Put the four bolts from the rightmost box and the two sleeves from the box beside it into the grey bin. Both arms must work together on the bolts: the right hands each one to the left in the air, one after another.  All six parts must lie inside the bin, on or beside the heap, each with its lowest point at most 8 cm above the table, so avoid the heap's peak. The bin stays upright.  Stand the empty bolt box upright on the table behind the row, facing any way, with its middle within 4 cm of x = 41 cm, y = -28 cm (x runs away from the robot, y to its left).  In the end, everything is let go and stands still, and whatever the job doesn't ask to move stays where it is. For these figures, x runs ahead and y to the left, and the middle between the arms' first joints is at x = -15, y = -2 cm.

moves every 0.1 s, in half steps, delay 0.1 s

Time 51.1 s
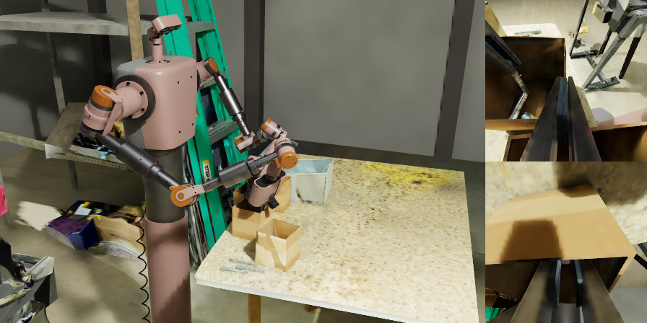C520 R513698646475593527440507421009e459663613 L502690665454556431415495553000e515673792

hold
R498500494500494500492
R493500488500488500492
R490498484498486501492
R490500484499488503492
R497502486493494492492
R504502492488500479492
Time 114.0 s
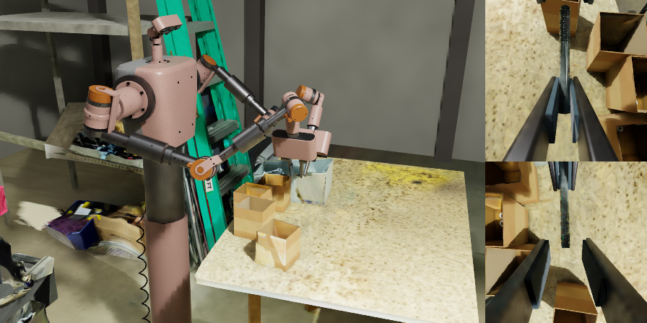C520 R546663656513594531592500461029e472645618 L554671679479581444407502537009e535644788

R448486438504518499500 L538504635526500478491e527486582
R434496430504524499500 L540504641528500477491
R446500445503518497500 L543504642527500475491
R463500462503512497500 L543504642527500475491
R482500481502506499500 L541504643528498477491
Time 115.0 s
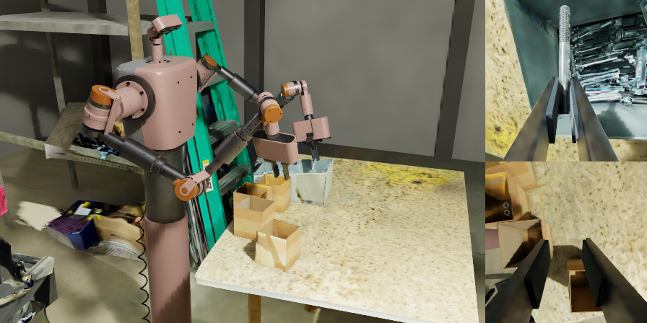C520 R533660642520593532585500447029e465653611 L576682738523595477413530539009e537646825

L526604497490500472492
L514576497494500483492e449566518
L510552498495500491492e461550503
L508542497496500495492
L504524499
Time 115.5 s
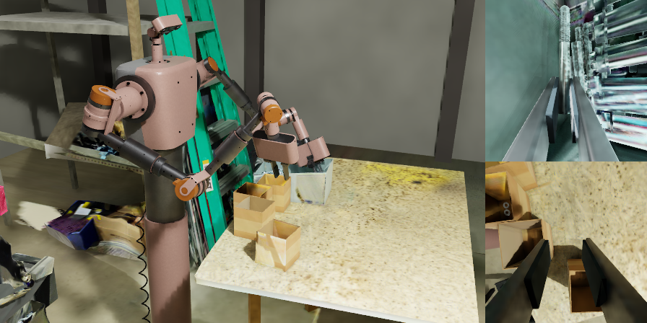C520 R533660642520593532585500447029e465654611 L582703737541586470421550536009e526661833

L501508502
hold
hold
hold
L500500500500500500519
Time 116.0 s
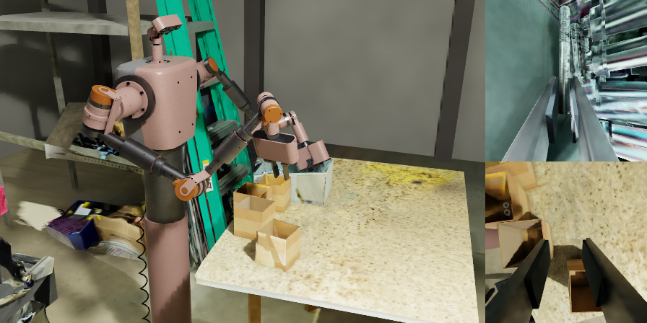C520 R533660642520593532585500447029e465654611 L582705737541586471421549536009e524662834

L500500500500500500519
L500500500500500500513
hold
hold
hold
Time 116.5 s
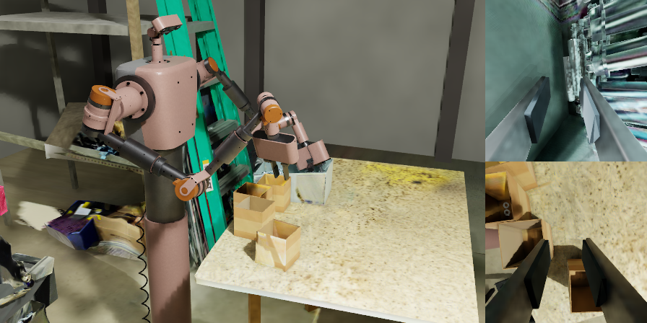C520 R533660642520593532585500447029e465654611 L582705737541586470421549536027e525661833

L494482502502500506500
L489464504505500509500
L477420506509500518500
L465388508512500528500
L465368508513500531500
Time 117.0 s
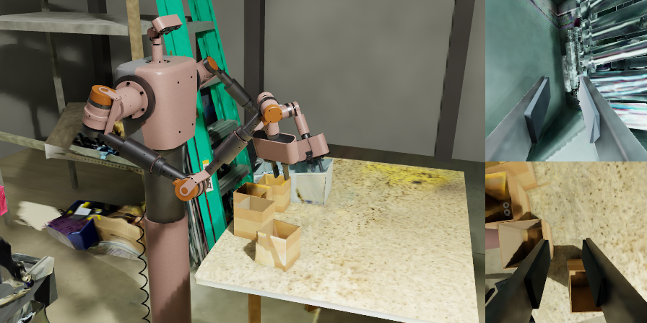C520 R533660642520593532585500447029e465654611 L577692739529593476415537539027e531655829

L463370509513500531500
L474404505508500523500e532448448
L485436501505500513500e518470462
L492472501503500508500
L497490499
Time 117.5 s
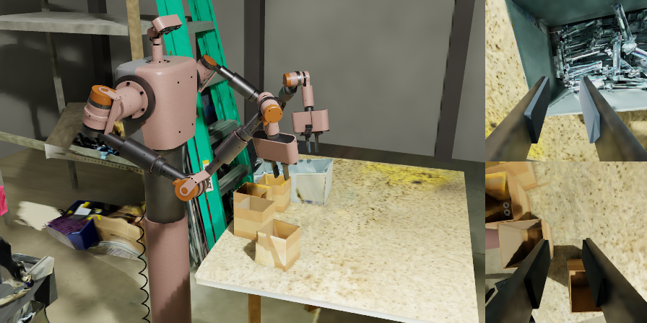C520 R533660642520593532585500447029e465654611 L571670740512598483411518541027e540642819

hold
hold
hold
hold
hold
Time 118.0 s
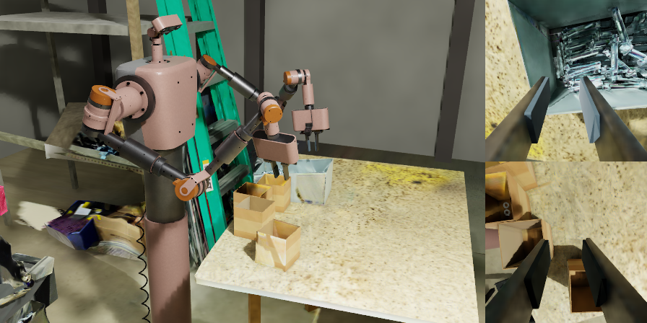C520 R533660642520593532585500447029e465654611 L571670740512598483411518541027e540641818

hold
hold
hold
hold
hold
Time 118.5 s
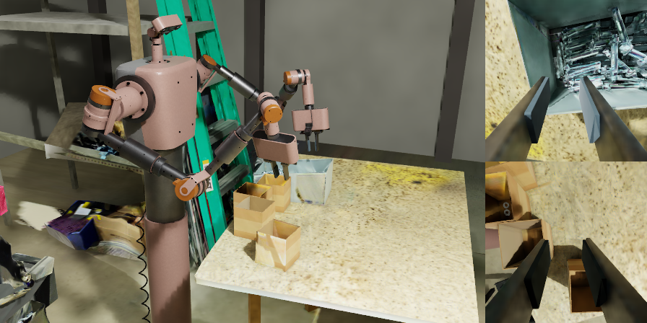C520 R533660642520593532585500447029e465654611 L571670740512598483410518541027e540641818

hold
hold
hold
hold
hold
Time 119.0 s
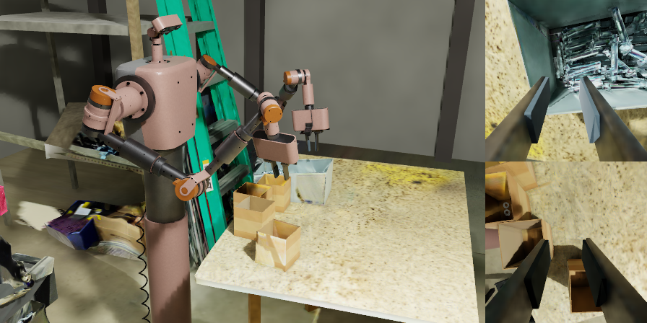C520 R533660642520593532585500447029e465654611 L571670740512598483410518541027e540641818

done
